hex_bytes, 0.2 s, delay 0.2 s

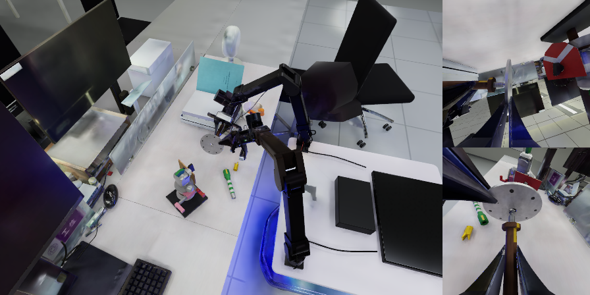R -16 915 797, -40 42 -81, -91 -23 33, 18. L 2 872 714, -87 48 12, -27 -25 -93, 4. Camera 1023, 0 79 62, 100 0 0

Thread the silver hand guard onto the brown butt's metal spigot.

8037FE806800800800FFF7F17FB7DE800800800FFF
